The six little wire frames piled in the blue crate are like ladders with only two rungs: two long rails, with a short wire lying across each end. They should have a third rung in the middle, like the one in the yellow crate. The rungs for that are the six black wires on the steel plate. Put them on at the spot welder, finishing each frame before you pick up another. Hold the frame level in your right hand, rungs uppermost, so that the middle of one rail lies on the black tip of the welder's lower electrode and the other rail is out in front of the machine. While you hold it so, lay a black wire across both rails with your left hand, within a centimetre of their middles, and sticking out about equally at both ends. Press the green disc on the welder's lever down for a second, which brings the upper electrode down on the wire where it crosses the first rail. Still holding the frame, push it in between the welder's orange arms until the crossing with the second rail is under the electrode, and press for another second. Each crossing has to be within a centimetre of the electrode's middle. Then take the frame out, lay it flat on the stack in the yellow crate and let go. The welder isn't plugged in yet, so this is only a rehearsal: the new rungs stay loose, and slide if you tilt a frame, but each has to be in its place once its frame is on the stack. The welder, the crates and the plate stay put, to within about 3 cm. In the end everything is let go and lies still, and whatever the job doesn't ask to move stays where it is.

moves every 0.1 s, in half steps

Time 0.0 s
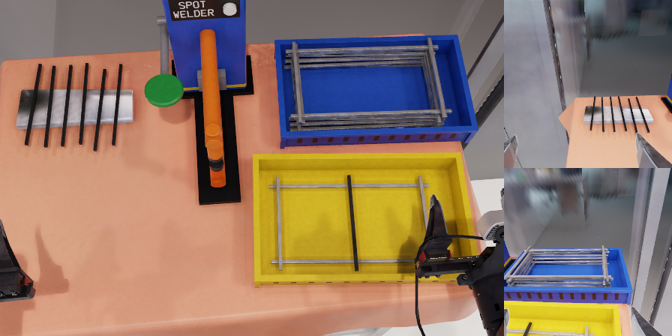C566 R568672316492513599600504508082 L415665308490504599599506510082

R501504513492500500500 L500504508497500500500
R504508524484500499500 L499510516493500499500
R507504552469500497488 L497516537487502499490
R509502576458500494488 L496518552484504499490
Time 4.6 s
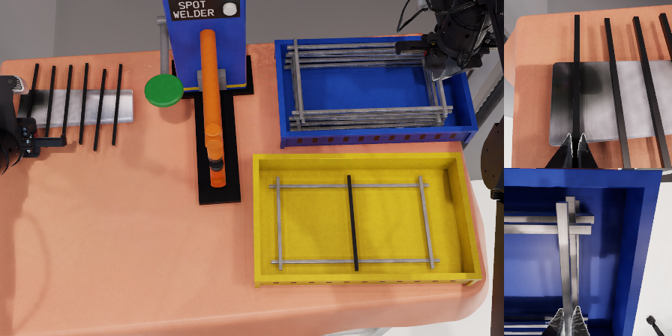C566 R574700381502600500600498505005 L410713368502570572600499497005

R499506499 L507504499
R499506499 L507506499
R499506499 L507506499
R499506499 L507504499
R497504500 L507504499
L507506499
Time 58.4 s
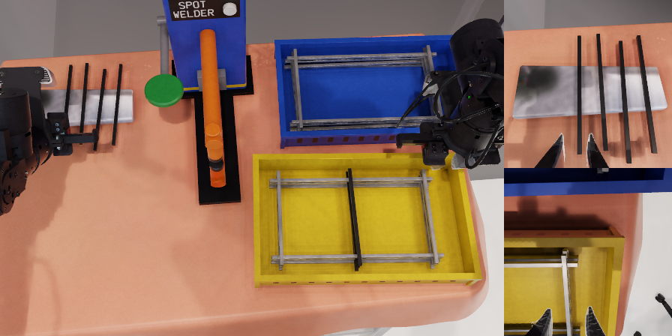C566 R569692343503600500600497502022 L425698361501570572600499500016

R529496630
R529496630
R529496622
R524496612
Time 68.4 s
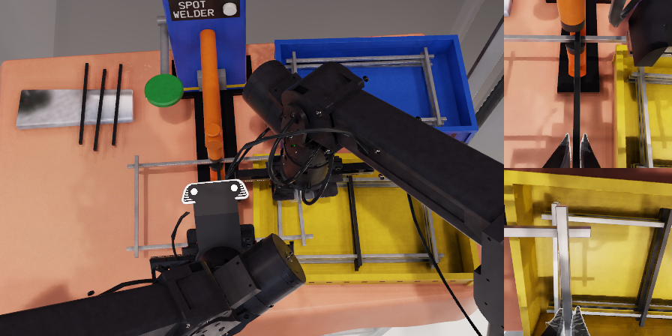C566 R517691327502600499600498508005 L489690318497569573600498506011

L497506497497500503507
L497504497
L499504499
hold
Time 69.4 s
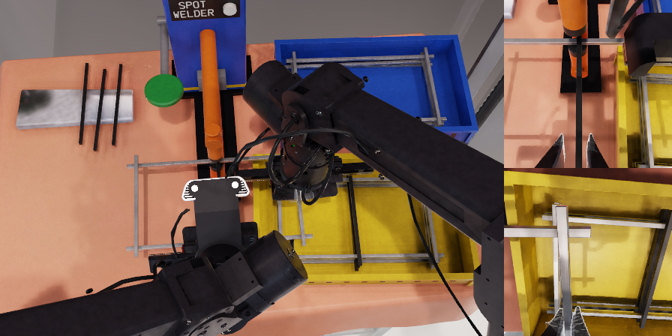C566 R517691327502600499600499509005 L488687318497569572600499505016

L446436492497518500500
L435422511499530501500
L439418533500540503500
L456438569501540504500
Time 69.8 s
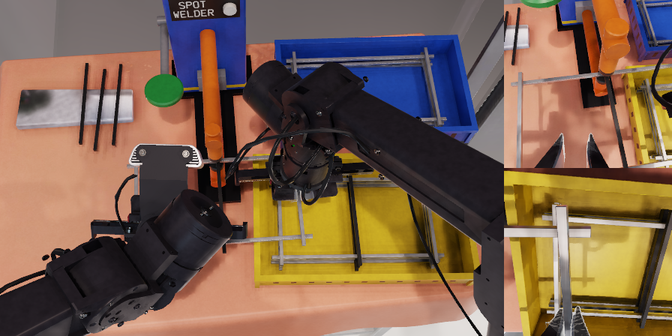C566 R517691327502600499600499509005 L476672323509570571599498490016

L476462598501538504500
L488476620503538503500
L492476630504538501500
L495478624504534499500
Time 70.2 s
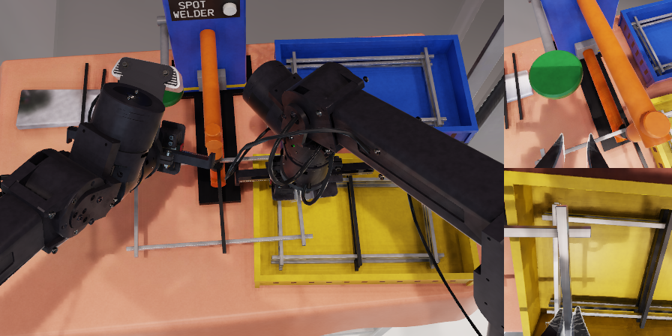C566 R517691327502600499600499509005 L471668346521571567596499472015

L496478615504532499500
L500498576504524499500
L504518544503518500500
L510530518501510499500
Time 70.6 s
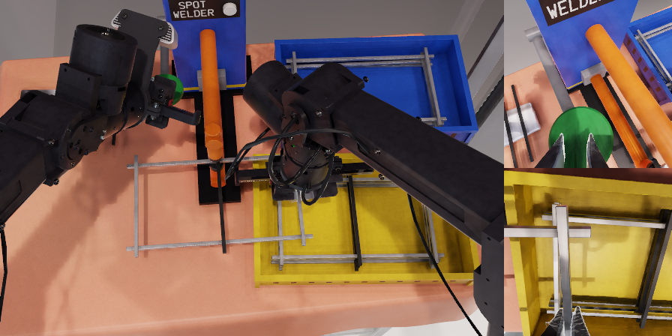C566 R517691327502600499600499509005 L470670360527571565592500461015

L509526511503506497500
L507528504
L506538500
L504534496
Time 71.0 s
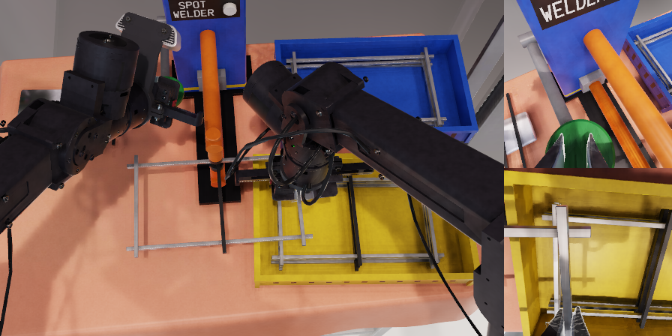C566 R517691327502600499600499509005 L471673362529568567592499460015

L501526493
L500520492
L500518492
L500518492
L500518492
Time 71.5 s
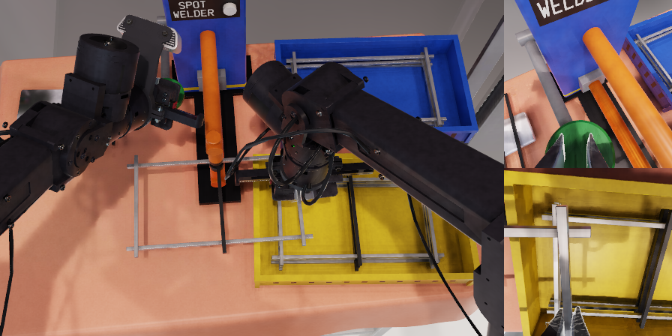C566 R517691327502600499600499509005 L471674362530568567592500460015

L501516493
L501514493
L501514493
L501514493
L501512493
L501512493
L499490493
L499470493
L499468493
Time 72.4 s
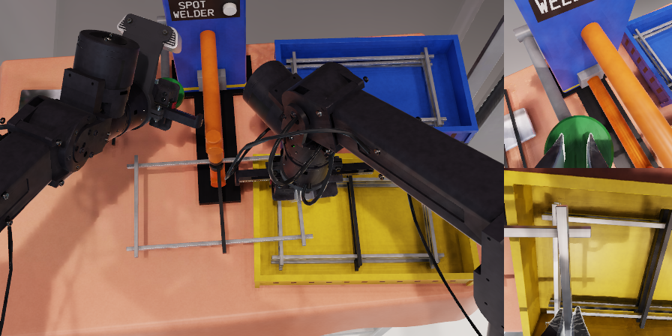C566 R517691327502600499600499509005 L471673361529571564591499459015

L501468499
R499494510 L501472501
R497490520 L500476503506500497500
R492488551 L501478504507500499500
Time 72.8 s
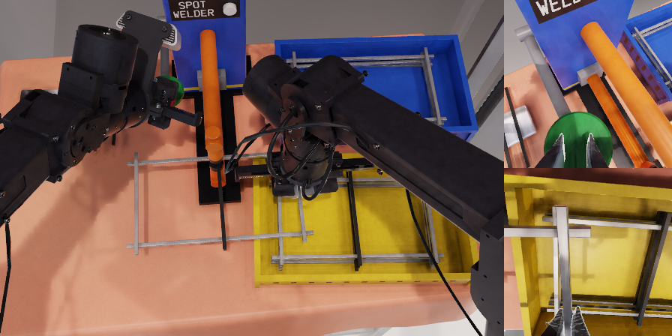C566 R517690329502600498600498509005 L471672360529572563591499459015

R489490574 L501478504507498499500
R489494585 L501480504507498499500
R490494586 L501480504506500497500
R490496583 L503482506
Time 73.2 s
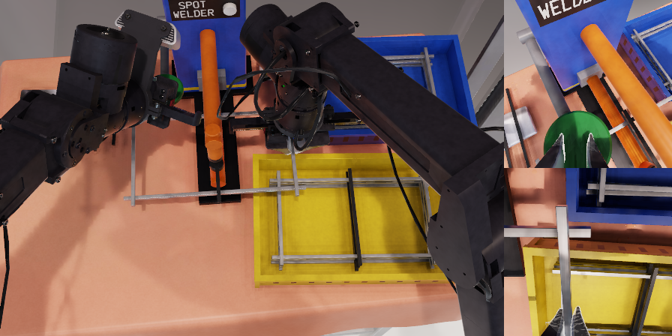C566 R515688344502600499600498508005 L471671360530571564591499459015

R492496579 L501488504
R493498558 L501488504
R496500538 L501488504
R497500517 L501490504
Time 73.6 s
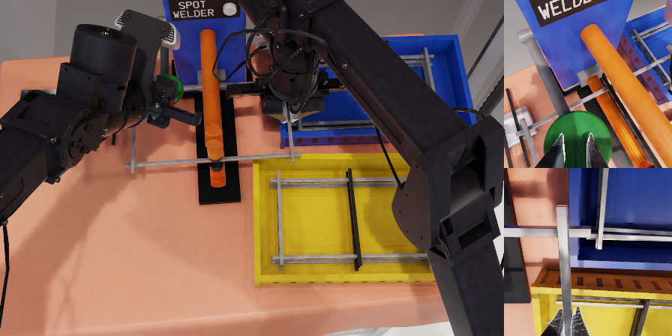C566 R514688356503600499600498508005 L471671360530571564591499459015

R497500506 L501490504
L501492504
R494500503 L500496503
R496500504 L500496503
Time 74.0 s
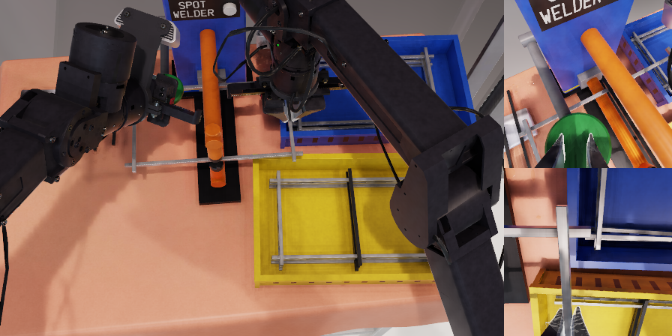C566 R514688356503600498600497509005 L471670360530570564591499459015

R496500504
R496500504
R496500504
hold
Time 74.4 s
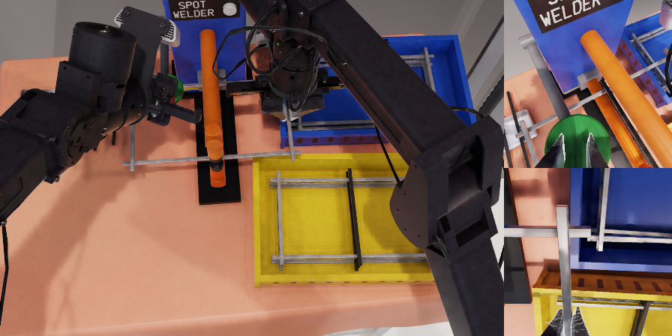C566 R514688357502600498600498509005 L471670361530570565591499459015

hold
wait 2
R500510500
R500520500
R500518500 L500514500
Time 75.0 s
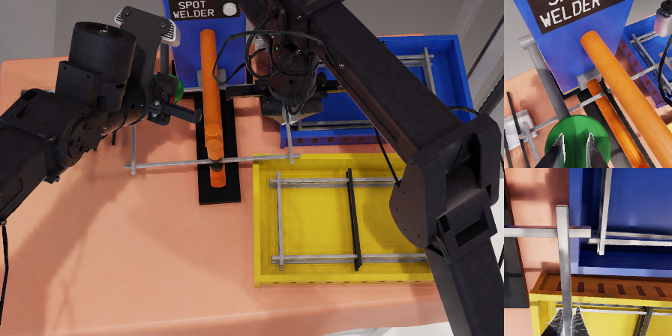C566 R514691357502600498600498509005 L471670361530570565591499459015

R500508503 L500528500
L500540500
R503498500 L500544500
R504498501 L499538496
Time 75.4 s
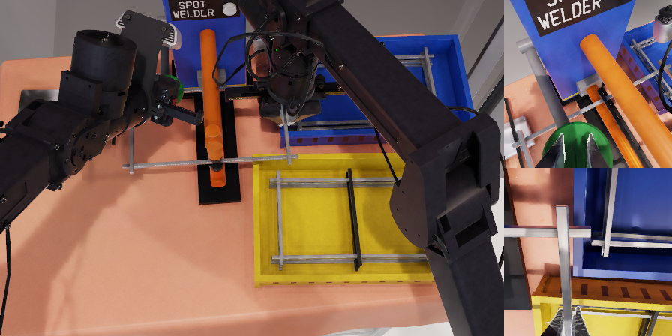C566 R513692357501600498600500509005 L472672362532566568591499459015

R504498501 L497534492493500504500
R504498501 L496530490492500506500
R504498501 L494530489492498506500
R504498501 L494530489492498506500
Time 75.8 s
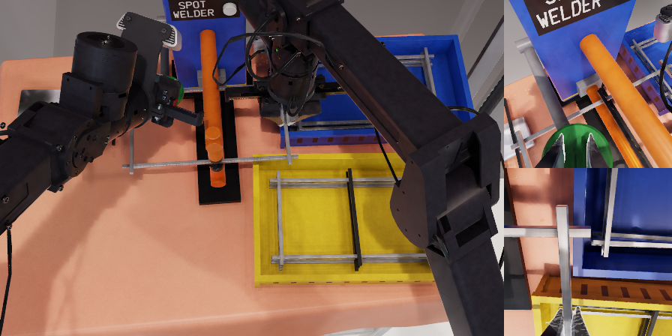C566 R513692357501600498600500509005 L472672362532566568591499459015

R504498501 L494530489490500504500
L496526490492500503500
L496522490493500504500
L494516492494500503500
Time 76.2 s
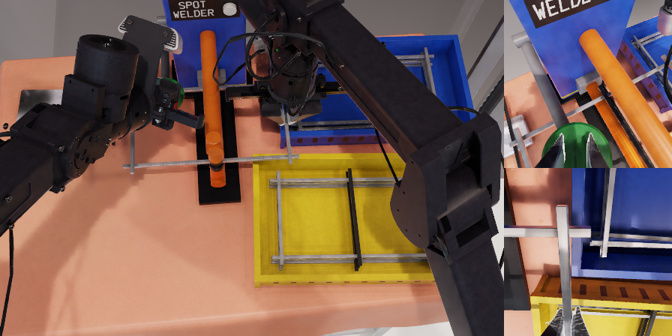C566 R513691357501600498600499509005 L472674362531567567591499459015

L497514492494500503500
L497514492494500503500
L496512493
L497490494
L497468494
L499466496
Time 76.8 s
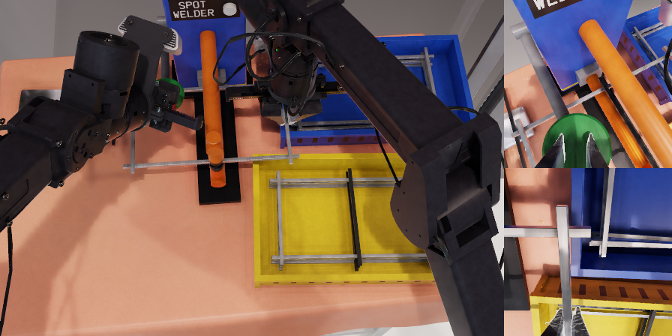C566 R513691357501600498600499509005 L471674360530571563591499459015

L501464501
R500496486 L490462507508498497500
R503490472 L477462509510496496500
R501490436 L446462506511490494500
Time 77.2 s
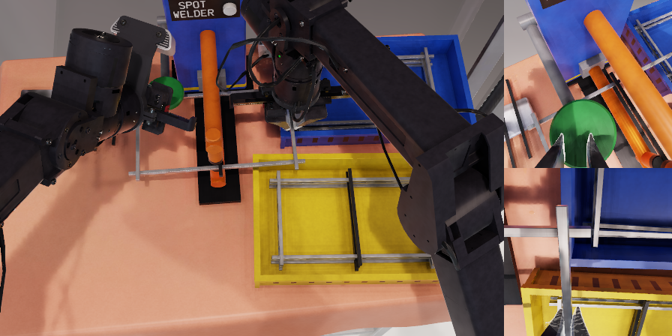C566 R516691353505600498599495509005 L467673358529573562592498460015

R496494411 L421462506513484496500
R490494397500500508496 L410476509511480497500
R488494398499500510496 L414484516514478497500
R494498395499502510496 L425498527521476496500
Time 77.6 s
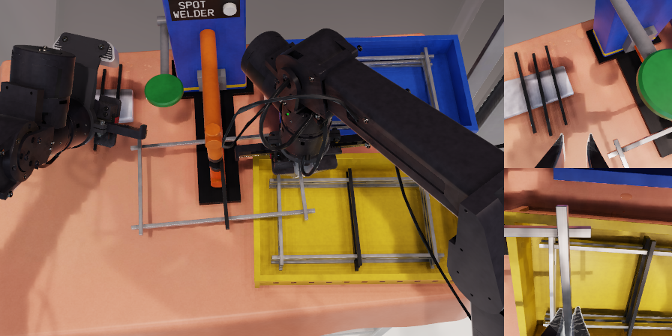C566 R518689333506600498599495510005 L449679355519577561596498473015

R498500394500502508496 L435508537524474496500
R518502414499502507496 L449520545524474496500
R538502436499502507496 L458528551524474496500
R572506470499504507496 L461534551524474496500
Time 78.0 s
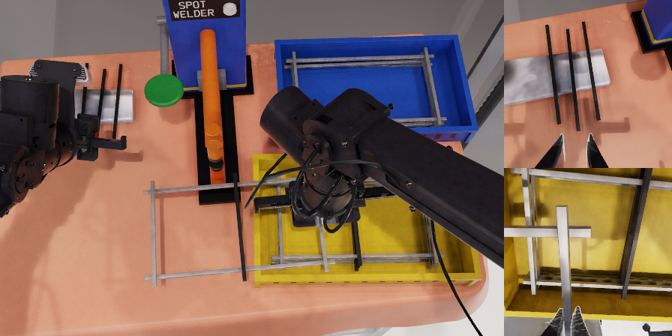C566 R525689317505600499599495509005 L438693356508577563599499488015

R593506494499502507496 L461530554524474496500
R605506508499498507496 L470508552525478497500
R603508510499496507496 L480490548525484497500
R596518514497496506496 L493468544525490497500
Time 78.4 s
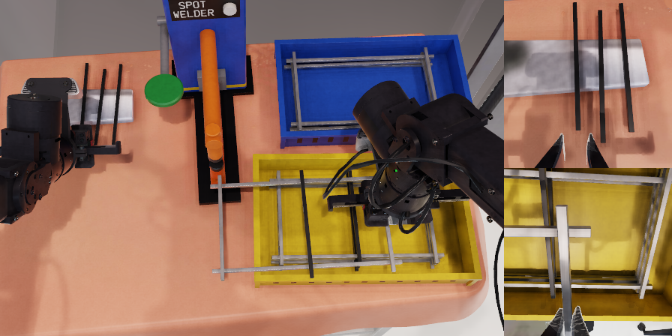C566 R548690319505600499600495506005 L432703357500576565600500499015

R591526520497498506496 L500460540523496497500
R575540529499500507496 L502454538523498497500
R564550535500502508496 L500456537520498497500
R537544531500502508496 L503456537520498497500
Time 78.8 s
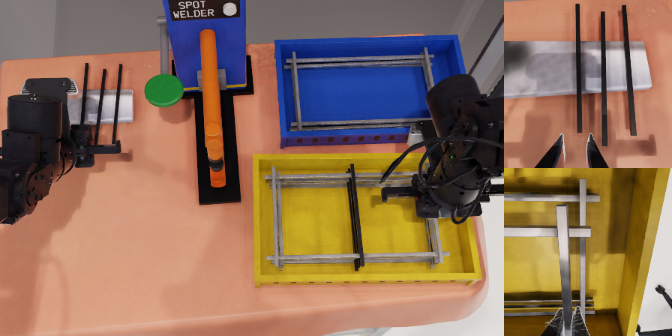C566 R565697323506600498600495502005 L432703358500575566600500500015

R518534524500502508496 L502456535520498497500
R500518514500500508496 L501462530517498497500
R492510506500498508496 L500474520513500499500
R486506500499498510496 L500484511507500499500
